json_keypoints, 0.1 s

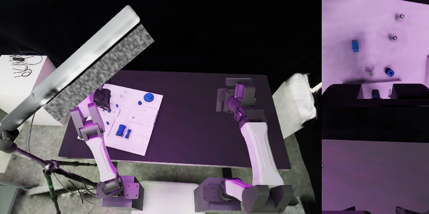R 343 -243 239, 75 2 -66, 2 -100 0, 73. L 422 360 38, 20 -26 -94, -20 -95 23, 9. Camera -105 27 998, 50 3 -87, 3 -100 -2
{"right": {"points": [253.0, -245.5, 317.9, 342.4, -196.8, 239.1, 344.4, -290.1, 239.0]}, "left": {"points": [398.7, 391.8, 150.9, 419.5, 346.3, 40.9, 425.2, 374.2, 34.3]}}

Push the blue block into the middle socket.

{"left": {"points": [402.5, 397.0, 147.8, 424.6, 356.3, 36.6, 428.5, 375.4, 32.2]}}
